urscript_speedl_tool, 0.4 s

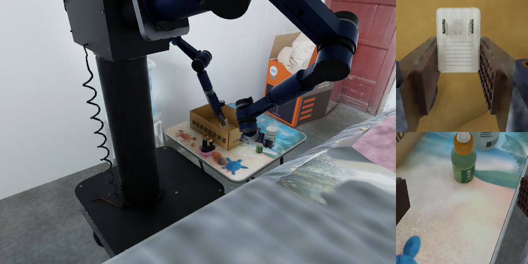R 262 688 1008, 29 67 68, 92 1 -40, 73. L 122 704 1235, 37 93 4, 25 -6 -97, 24. Camera 786, 0 53 85, 100 0 0

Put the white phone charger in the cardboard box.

speedl(in_tool([0.000, 0.000, 0.000, 0.00, 0.00, 0.00]), a=5) # right
rq_move(0) # right
speedl(in_tool([-0.006, -0.022, 0.050, 0.01, 0.05, 0.00]), a=5) # left
rq_move(210) # left
